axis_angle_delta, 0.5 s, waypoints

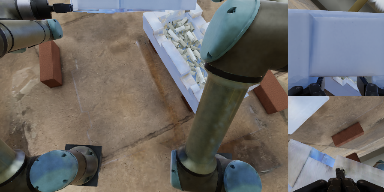R 715 12 347, -6 92 -38, -93 9 37, 0. L 637 319 381, 34 -91 -24, -64 -41 65, 58. Camera 75 0 925, 31 3 -95, 5 -100 -2

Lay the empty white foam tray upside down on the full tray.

right position: 4.1 -11.0 3.9; rotation: -0.71 -0.27 0.65 5.6; gripper: 0.0
left position: 6.2 -10.5 4.3; rotation: 0.24 -0.95 -0.22 38.1; gripper: 8.7
